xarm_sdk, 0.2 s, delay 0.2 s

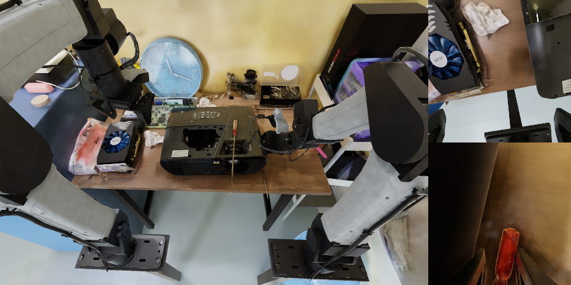R 330 -136 21, 38 58 -72, 28 -82 -51, 29. L 274 232 209, 5 0 -100, -20 -98 -1, 98. Camera -80 -6 548, 63 4 -78, 4 -100 -2
right.set_servo_cartesian([330.1, -136.2, 21.1, -144.9, -28.1, 0.4])
right.set_gripper_position(251)
left.set_servo_cartesian([274.5, 232.4, 209.0, -179.5, -3.0, -11.6])
left.set_gripper_position(845)

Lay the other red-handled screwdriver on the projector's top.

right.set_servo_cartesian([328.4, -137.5, 16.9, -145.7, -27.3, 0.4])
right.set_gripper_position(220)
left.set_servo_cartesian([274.4, 232.3, 208.9, -179.5, -3.0, -11.6])
left.set_gripper_position(850)
